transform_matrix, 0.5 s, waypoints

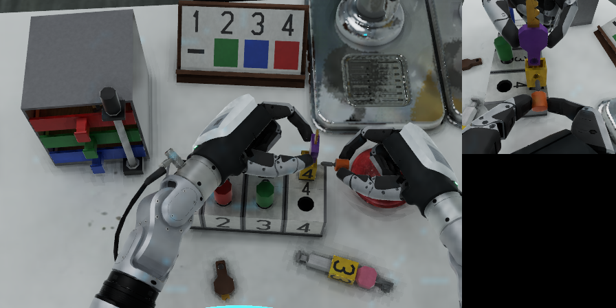R 377 -135 90, 13 87 -48, 99 -15 -1, 15, tips 11 117 166, 7 153 174, -1 112 105, -22 117 102, -41 128 102. L 380 -80 134, -10 -96 -26, 99 -11 2, 25, tips 13 113 162, 20 159 175, 17 111 102, 38 117 97, 57 126 93. Camera -18 -4 843, 48 3 -88, 2 -100 -3
right matrix: 0.075 0.989 0.127 0.377 0.472 -0.147 0.869 -0.135 0.878 -0.005 -0.478 0.090; gripper: 0.015; thumb: 0.011 0.117 0.166; index: 0.007 0.153 0.174; middle: -0.001 0.112 0.105; ring: -0.022 0.117 0.102; little: -0.041 0.128 0.102
left matrix: 0.045 0.994 -0.104 0.380 0.261 -0.112 -0.959 -0.080 -0.964 0.016 -0.264 0.134; gripper: 0.025; thumb: 0.013 0.113 0.162; index: 0.020 0.159 0.175; middle: 0.017 0.111 0.102; ring: 0.038 0.117 0.097; little: 0.057 0.126 0.093

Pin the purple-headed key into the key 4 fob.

right matrix: 0.076 0.989 0.127 0.377 0.471 -0.147 0.870 -0.135 0.879 -0.006 -0.477 0.090; gripper: 0.000; index: 0.007 0.152 0.174
left matrix: 0.032 0.995 -0.094 0.381 0.260 -0.099 -0.961 -0.077 -0.965 0.006 -0.262 0.119; gripper: 0.000; thumb: 0.013 0.112 0.162
